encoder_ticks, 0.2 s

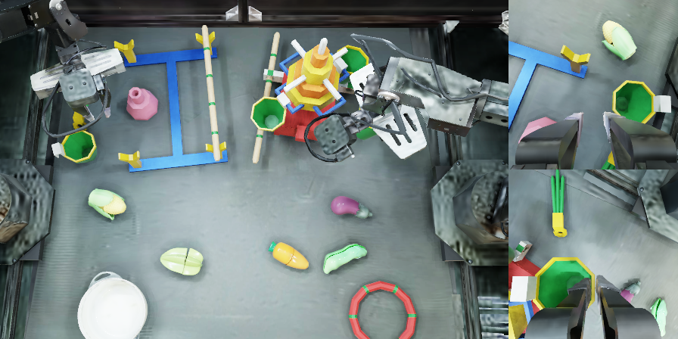R joints -22 -12 25 -7 86 -47, 119 -248 174, 7 -21 -97, -90 -44 3, 3. L joints 55 0 29 -21 81 126, 167 264 109, -47 -10 -88, -40 91 11, 19. Camera -151 -21 908, 26 0 -97, 0 -100 0
1796,1915,2332,1969,3024,1518,3,2679,2050,2380,1813,2971,3481,19

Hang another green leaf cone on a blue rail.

1855,1944,2311,1916,3035,1564,0,2711,2046,2426,1833,2978,3555,20
